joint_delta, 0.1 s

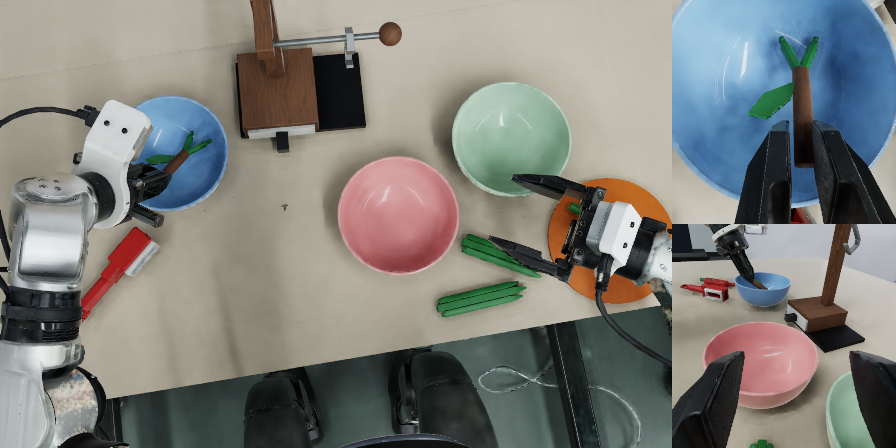R joints -11 -75 28 4 69 -30 53, 266 -162 125, 47 88 -10, 88 -47 6, 59. L joints -65 60 -34 23 -39 65 -47, 365 195 62, 36 -41 -84, -53 -83 17, 11. Camera 146 27 816, 19 -2 -98, -12 -99 0

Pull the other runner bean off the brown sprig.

R500500500500500500500501 L515500507497498489508513
